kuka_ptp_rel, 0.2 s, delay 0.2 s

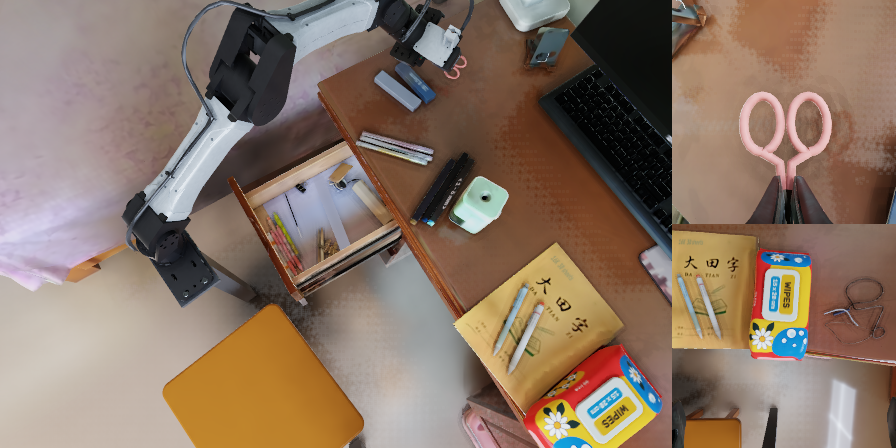R joints -13 76 99 -83 -7 -12, 275 -350 331, 52 0 -86, 2 -100 1, 98. L joints 7 151 132 -37 28 79, 633 304 54, 55 -41 -73, -83 -26 -48, 7. Camera 137 -5 786, 16 21 -96, 79 -61 0

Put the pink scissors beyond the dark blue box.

R: GRIP(98.2)
L: PTP_REL {A1 -0.05, A2 -0.24, A3 -0.82, A4 0.69, A5 -0.03, A6 -0.05}
L: GRIP(0.0)
